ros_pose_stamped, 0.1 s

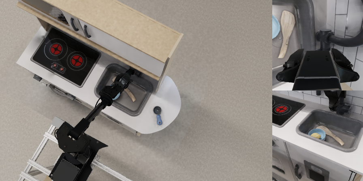R 378 -28 143, 53 -1 -85, 85 -2 53, 55. Camera 143 -195 1261, 17 10 -98, 50 -86 0
pose: {position: {x: 0.3779, y: -0.0282, z: 0.1435}, orientation: {x: 0.688, y: 0.673, z: 0.194, w: 0.194}}
gripper: {position: 0.0555}

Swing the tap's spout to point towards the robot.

pose: {position: {x: 0.3852, y: 0.0138, z: 0.1903}, orientation: {x: 0.665, y: 0.675, z: 0.227, w: 0.224}}
gripper: {position: 0.0560}
